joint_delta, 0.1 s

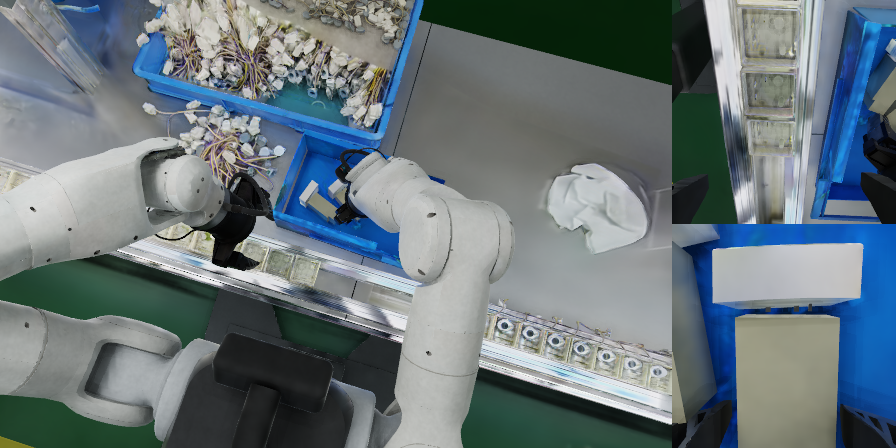R joints -153 97 109 -89 132 19 8, 419 -19 31, 9 15 -98, 85 -53 -1, 54. L joints 91 61 -95 -136 92 -9 42, 246 115 272, 2 -38 -93, 100 2 1, 79. Camera 100 -56 1114, 24 7 -97, 28 -96 1

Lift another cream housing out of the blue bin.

R493501499502500497497476 L500500500500500500500501
